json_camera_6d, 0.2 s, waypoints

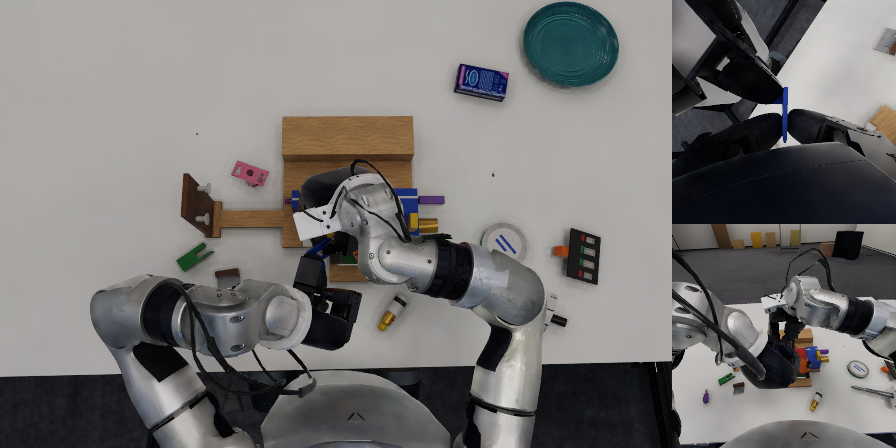R -11 30 634, -15 78 61, -58 -57 58, 1, tips -18 76 116, -17 94 116, -53 46 56. L -21 49 621, 25 -76 60, 12 64 76, 11, tips 5 75 121, 11 101 120, 51 52 62. Camera 832, 0 -22 -98
{"right": {"position": [-0.011, 0.030, 0.634], "rotation": [-0.799, 0.271, -0.537, -0.583, -0.567, 0.582], "gripper": 0.001, "thumb": [-0.018, 0.076, 0.116], "index": [-0.017, 0.094, 0.116], "middle": [-0.053, 0.046, 0.056]}, "left": {"position": [-0.021, 0.049, 0.621], "rotation": [0.960, 0.121, -0.254, 0.121, 0.637, 0.762], "gripper": 0.011, "thumb": [0.005, 0.075, 0.121], "index": [0.011, 0.101, 0.120], "middle": [0.051, 0.052, 0.062]}}

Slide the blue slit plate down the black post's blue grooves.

{"right": {"position": [-0.011, 0.030, 0.634], "rotation": [-0.799, 0.271, -0.537, -0.583, -0.567, 0.582], "gripper": 0.019, "thumb": [-0.018, 0.076, 0.116], "index": [-0.017, 0.094, 0.116], "middle": [-0.053, 0.046, 0.056]}, "left": {"position": [-0.021, 0.049, 0.621], "rotation": [0.959, 0.121, -0.255, 0.122, 0.635, 0.763], "gripper": 0.000, "thumb": [0.005, 0.075, 0.121], "index": [0.011, 0.102, 0.120], "middle": [0.051, 0.052, 0.062]}}
